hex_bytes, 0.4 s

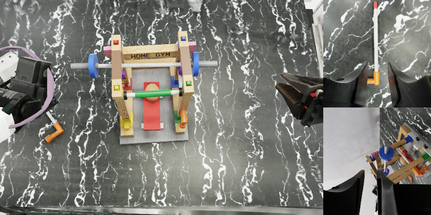R 264 517 244, -29 47 84, -5 87 -50, 19. L -314 717 272, -39 79 48, 77 -1 64, 29. Camera 803, 2 94 34, 100 -2 0

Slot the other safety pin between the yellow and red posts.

800800800800800800CBA7EE7EE87F83D7BE7C5AD9
